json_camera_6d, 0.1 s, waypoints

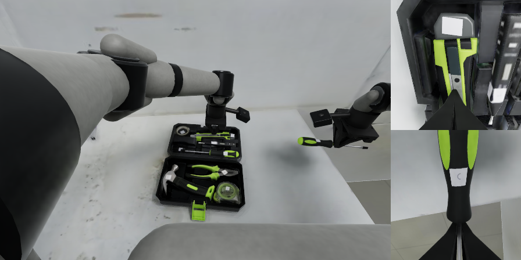R 416 41 563, 0 70 71, 15 -70 70, 4. L 67 7 699, -1 70 72, -9 71 -69, 0. Base. Camera 543, -1 -70 -71
{"right": {"position": [0.416, 0.041, 0.563], "rotation": [-0.989, -0.103, 0.104, 0.146, -0.703, 0.696], "gripper": 0.004}, "left": {"position": [0.067, 0.007, 0.699], "rotation": [0.995, 0.072, -0.062, -0.095, 0.713, -0.695], "gripper": 0.000}, "base": [0.000, 0.000, 0.000]}

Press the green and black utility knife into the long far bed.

{"right": {"position": [0.416, 0.041, 0.563], "rotation": [-0.988, -0.106, 0.109, 0.152, -0.705, 0.693], "gripper": 0.000}, "left": {"position": [0.067, 0.007, 0.696], "rotation": [0.995, 0.076, -0.068, -0.102, 0.710, -0.696], "gripper": 0.000}, "base": [0.000, 0.000, -0.001]}
